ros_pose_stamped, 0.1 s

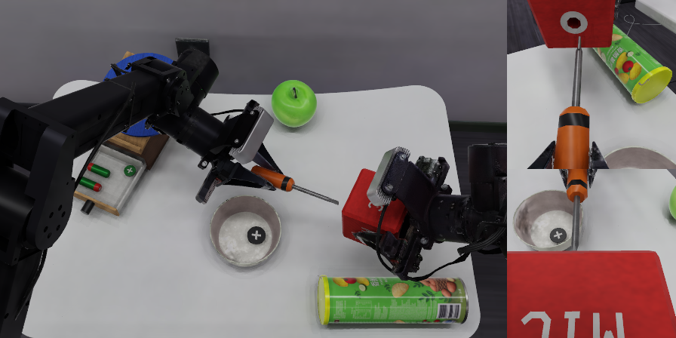R 284 -178 156, 33 66 -68, 89 -46 -2, 76. L 346 -41 132, -39 -83 -41, -90 44 -3, 20. Camera 7 0 865, 43 -2 -90, 0 -100 2
right_pose: {position: {x: 0.2845, y: -0.1781, z: 0.1563}, orientation: {x: -0.785, y: -0.474, z: -0.338, w: 0.214}}
right_gripper: {position: 0.0761}
left_pose: {position: {x: 0.3465, y: -0.0405, z: 0.1319}, orientation: {x: 0.437, y: -0.715, z: 0.301, w: 0.455}}
left_gripper: {position: 0.0199}

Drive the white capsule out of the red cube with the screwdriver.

right_pose: {position: {x: 0.2897, y: -0.1830, z: 0.1503}, orientation: {x: -0.800, y: -0.483, z: -0.300, w: 0.191}}
right_gripper: {position: 0.0663}
left_pose: {position: {x: 0.3354, y: -0.0189, z: 0.1338}, orientation: {x: 0.473, y: -0.687, z: 0.304, w: 0.459}}
left_gripper: {position: 0.0000}
